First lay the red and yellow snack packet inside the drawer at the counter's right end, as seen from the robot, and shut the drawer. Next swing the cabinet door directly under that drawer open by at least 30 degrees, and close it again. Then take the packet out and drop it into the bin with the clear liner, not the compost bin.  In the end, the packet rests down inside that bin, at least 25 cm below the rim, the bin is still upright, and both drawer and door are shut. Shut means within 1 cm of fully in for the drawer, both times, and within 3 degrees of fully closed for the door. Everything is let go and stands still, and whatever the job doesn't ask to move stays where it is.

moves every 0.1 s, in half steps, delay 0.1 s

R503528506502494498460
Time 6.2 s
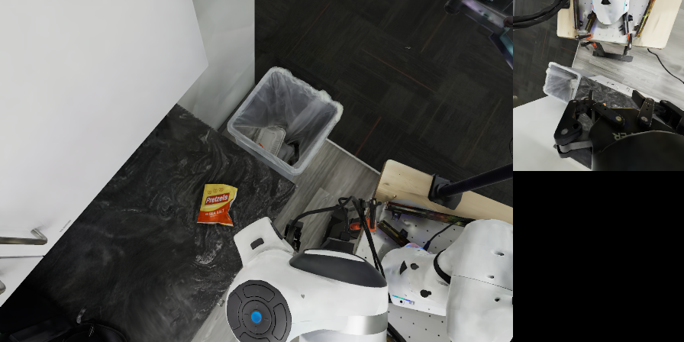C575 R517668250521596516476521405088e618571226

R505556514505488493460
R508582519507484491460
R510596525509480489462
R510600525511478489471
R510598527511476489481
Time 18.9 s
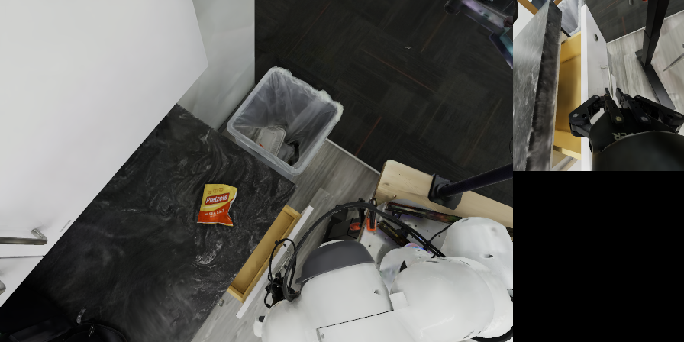C575 R519772230503579561566544439022e537611231

R485378515450518525500
R480404524460524530500
R476430528473530531500
R471460533483538532500
R467482531487544531500
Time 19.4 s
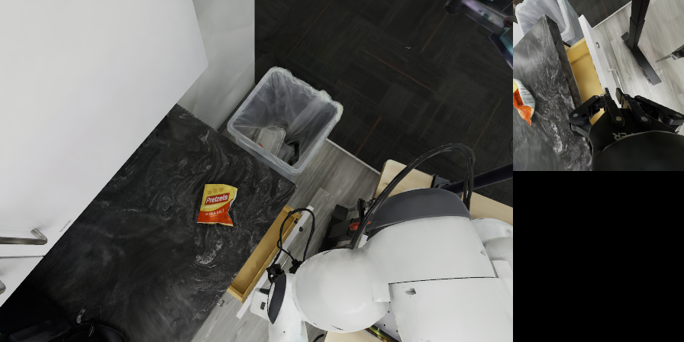C575 R517756239500591542547537420022e551592244

R463496531489548531500
R459500534491550531500
R455502538491550533500
R449502539491550533500
R447510537489550533500
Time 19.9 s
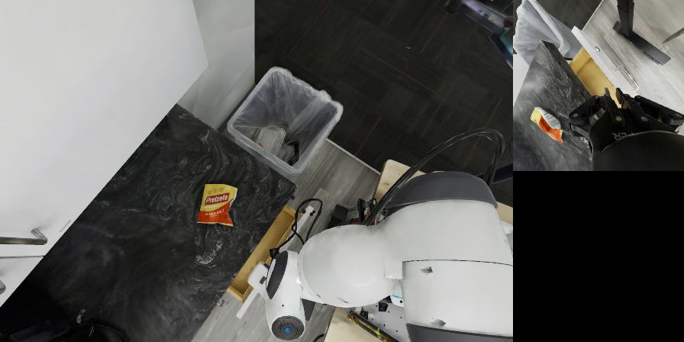C575 R514755249500592539514539409022e553591248

R447518535487550533500
R455546516483542530500
R462574499478534524500
R478588478476526518500
R487592465473522514500
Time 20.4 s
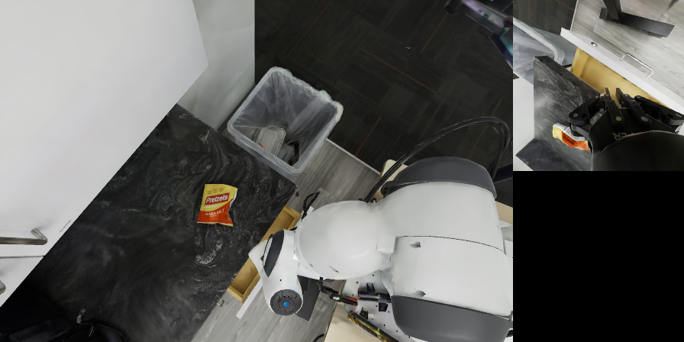C575 R510760255495594533485532406022e552594254

R500570452475516508500
R507548443474510502500
R514528432472508496500
R519516424469508495500
R534514411465508489500
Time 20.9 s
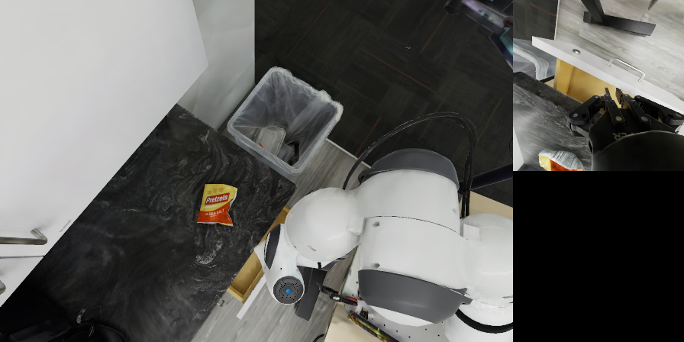C575 R513767249497598521478520404022e547600258

R547514401462506483500
R557514395460504479500
R559512390458504480500
R559510394460504481500
R557510399463502485500
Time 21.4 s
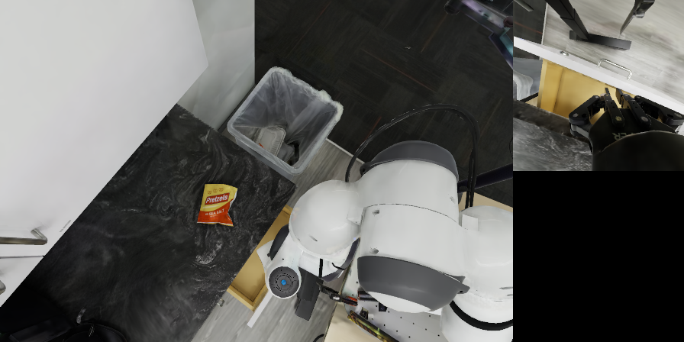C575 R521767237509600502475504403022e548601262

R556508407467500487500
R552506411469500489500
R536506429477500492500
R521504444484500497500
R478472476495498507500
